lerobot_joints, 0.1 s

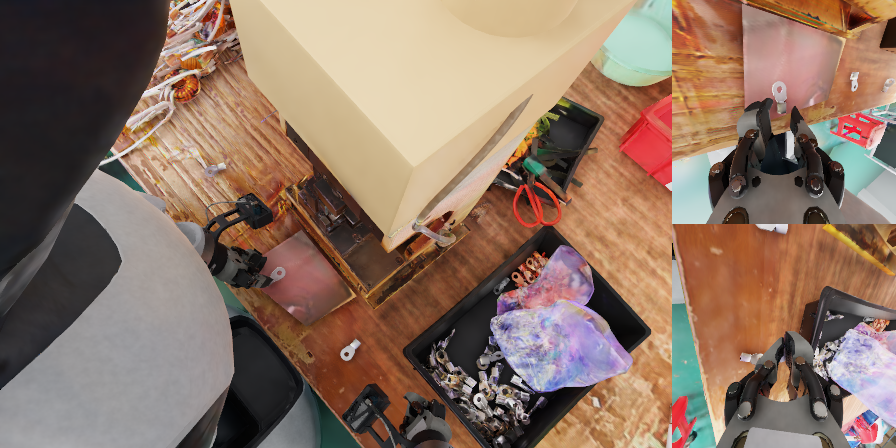R joints -110 -7 63 -117 -97 -15 8, 240 -282 54, 33 39 -86, 91 13 40, 1. L joints 105 -57 -45 -120 40 38 -27, 186 56 45, 38 -39 -84, 1 -90 43, 22. Camera 145 -192 954, 22 24 -95, 75 -67 0
{"right_j1.pos": -110.2, "right_j2.pos": -7.1, "right_j3.pos": 63.3, "right_j4.pos": -116.6, "right_j5.pos": -96.7, "right_j6.pos": -15.4, "right_j7.pos": 7.6, "right_grip.pos": 1, "left_j1.pos": 104.6, "left_j2.pos": -56.9, "left_j3.pos": -45.0, "left_j4.pos": -119.7, "left_j5.pos": 39.9, "left_j6.pos": 37.6, "left_j7.pos": -27.3, "left_grip.pos": 18}

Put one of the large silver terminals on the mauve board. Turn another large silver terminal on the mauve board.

{"right_j1.pos": -110.2, "right_j2.pos": -7.1, "right_j3.pos": 63.3, "right_j4.pos": -116.6, "right_j5.pos": -96.7, "right_j6.pos": -15.4, "right_j7.pos": 7.6, "right_grip.pos": 0, "left_j1.pos": 106.2, "left_j2.pos": -54.6, "left_j3.pos": -45.7, "left_j4.pos": -123.5, "left_j5.pos": 39.9, "left_j6.pos": 38.9, "left_j7.pos": -28.0, "left_grip.pos": 19}
